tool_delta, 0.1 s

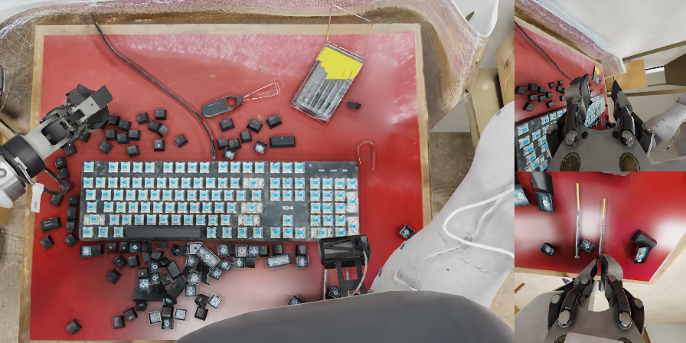R 143 991 11, -2 98 19, 99 0 11, 5. L -215 827 292, 68 20 70, 40 -91 -13, 35. Camera 1005, 0 97 22, 100 0 0

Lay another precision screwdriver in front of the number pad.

R500500500500500500497 L500500500500500500501
